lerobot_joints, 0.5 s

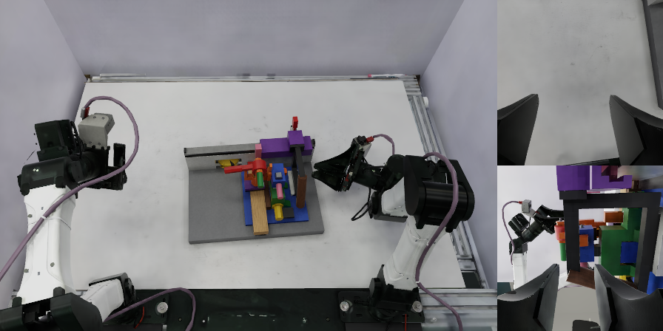R joints -7 111 28 82 -72 91, 317 -173 133, 43 90 0, -2 1 -100, 36. L joints 13 63 62 -52 14 18, 266 339 201, 63 -10 -77, -16 -99 0, 74. Camera -168 9 954, 52 0 -86, -1 -100 0
{"right_j1.pos": -6.8, "right_j2.pos": 111.0, "right_j3.pos": 27.9, "right_j4.pos": 82.4, "right_j5.pos": -71.9, "right_j6.pos": 90.9, "right_grip.pos": 41, "left_j1.pos": 13.2, "left_j2.pos": 63.0, "left_j3.pos": 62.0, "left_j4.pos": -51.5, "left_j5.pos": 14.4, "left_j6.pos": 18.4, "left_grip.pos": 83}

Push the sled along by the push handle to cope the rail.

{"right_j1.pos": -6.1, "right_j2.pos": 111.2, "right_j3.pos": 29.5, "right_j4.pos": 82.3, "right_j5.pos": -70.6, "right_j6.pos": 90.9, "right_grip.pos": 42, "left_j1.pos": 13.2, "left_j2.pos": 63.0, "left_j3.pos": 62.0, "left_j4.pos": -51.5, "left_j5.pos": 14.4, "left_j6.pos": 18.4, "left_grip.pos": 83}
